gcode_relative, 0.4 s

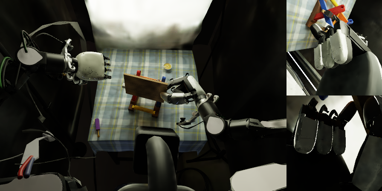R 347 -45 175, 29 94 16, -94 24 24, 14, tips 45 92 66, 45 52 70, 24 75 6, 38 73 -9, 50 73 -26. L 390 221 180, -11 -2 -99, 23 -97 0, 47, tips 36 -109 74, 38 -36 77, 23 -73 11, 38 -73 -4, 48 -73 -18. Camera -12 25 755, 50 1 -86, 3 -100 1

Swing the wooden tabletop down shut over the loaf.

T1 G91 G1 X12.7 Y-2.7 Z0.1 A4.3 B13.5 C0.6 S12.6
T2 G91 G1 X0.0 Y0.0 Z0.0 A0.0 B0.0 C0.0 S53.8
